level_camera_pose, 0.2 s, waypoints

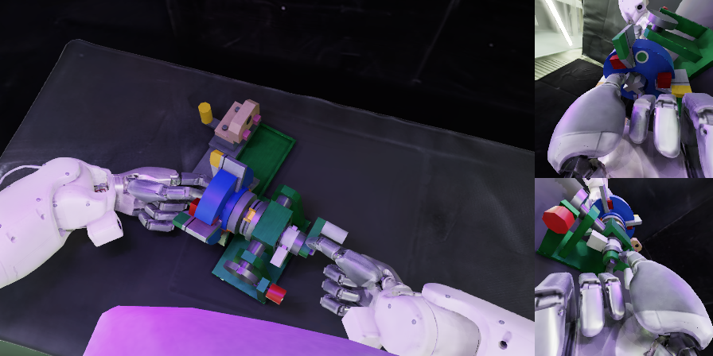R 67 687 183, -86 7 50, -9 -100 -1, 23, tips -43 -79 197, -41 -111 199, -21 -75 99, -2 -79 92, 15 -87 82. L -98 694 263, 91 -18 -39, 33 87 37, 42, tips -50 72 199, -49 125 200, -20 75 102, 0 77 96, 19 83 84. Camera 796, 0 92 40, 100 0 0
R517672296414507550491400499023t500500500i500500500m500500500r500500500l500500500 L475674316591482461533587537042t500500500i500500500m500500500r500500500l500500500

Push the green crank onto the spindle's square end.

R517672296414507550491400499040t496508503i499497501 L475674316591482462533587537000
